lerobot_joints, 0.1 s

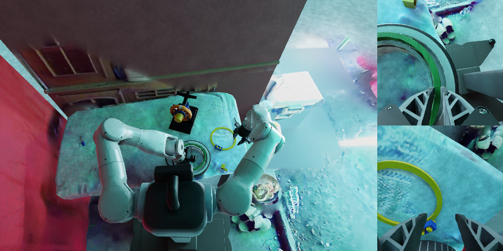R joints 10 -51 -71 -54 -134 41 -52, 424 -357 77, -14 30 -94, -90 -43 0, 42. L joints -8 -75 41 -106 -72 31 -14, 269 -60 78, -13 -32 -94, -97 23 5, 8. Camera -169 -33 1320, 50 -3 -86, -5 -100 0
{"right_j1.pos": 9.7, "right_j2.pos": -50.7, "right_j3.pos": -70.5, "right_j4.pos": -53.9, "right_j5.pos": -134.2, "right_j6.pos": 41.2, "right_j7.pos": -52.2, "right_grip.pos": 51, "left_j1.pos": -8.1, "left_j2.pos": -74.8, "left_j3.pos": 40.6, "left_j4.pos": -106.3, "left_j5.pos": -72.4, "left_j6.pos": 30.7, "left_j7.pos": -13.7, "left_grip.pos": 10}

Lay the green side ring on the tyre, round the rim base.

{"right_j1.pos": 9.7, "right_j2.pos": -50.7, "right_j3.pos": -70.5, "right_j4.pos": -53.9, "right_j5.pos": -134.2, "right_j6.pos": 41.2, "right_j7.pos": -52.2, "right_grip.pos": 50, "left_j1.pos": -7.6, "left_j2.pos": -75.1, "left_j3.pos": 40.7, "left_j4.pos": -104.6, "left_j5.pos": -72.7, "left_j6.pos": 30.2, "left_j7.pos": -15.7, "left_grip.pos": 0}
